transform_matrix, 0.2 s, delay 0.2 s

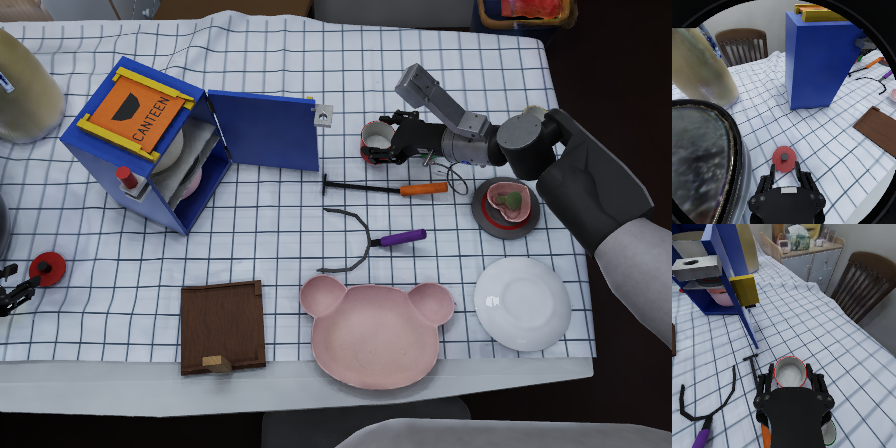R 587 -5 66, 41 70 -58, 86 -50 1, 58. L 357 550 52, 62 -36 -70, -50 -86 0, 37. Camera 116 73 856, 37 -1 -93, -1 -100 0
right matrix: 0.287 0.865 0.412 0.587 0.503 -0.502 0.704 -0.005 0.815 0.005 -0.579 0.066; gripper: 0.058
left matrix: 0.607 -0.502 0.616 0.357 -0.354 -0.865 -0.356 0.550 0.711 -0.002 -0.703 0.052; gripper: 0.037

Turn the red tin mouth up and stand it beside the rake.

right matrix: 0.297 0.865 0.405 0.589 0.514 -0.502 0.696 -0.001 0.805 0.001 -0.593 0.046; gripper: 0.052
left matrix: 0.607 -0.503 0.615 0.356 -0.354 -0.864 -0.357 0.549 0.711 -0.001 -0.703 0.052; gripper: 0.036
